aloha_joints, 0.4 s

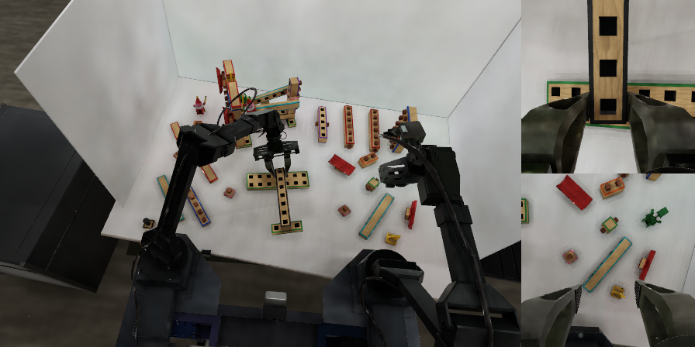R joints -2 -41 41 -5 70 -9, 219 -309 292, 32 -10 -94, 10 -99 14, 55. L joints -31 38 -6 -25 74 -26, 335 -5 82, -39 -23 -89, -14 97 -19, 31. Camera -197 31 996, 50 3 -87, 7 -100 1
[-0.533, 0.659, -0.107, -0.436, 1.285, -0.461, 0.46, -0.039, -0.723, 0.719, -0.082, 1.229, -0.152, 0.81]

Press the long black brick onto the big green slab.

[-0.522, 0.668, -0.091, -0.444, 1.289, -0.453, 0.00, -0.164, -0.647, 0.727, -0.041, 1.211, -0.117, 0.82]
